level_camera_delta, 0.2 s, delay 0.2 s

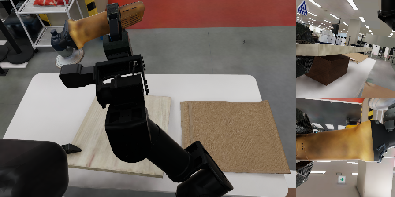R -103 335 522, -12 -2 99, -6 -100 -3, 49. L -317 790 342, 97 9 22, -3 97 -24, 17. Camera 886, -5 80 59, 100 7 0

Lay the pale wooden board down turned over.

R499503503500500501458 L505454512485500503483
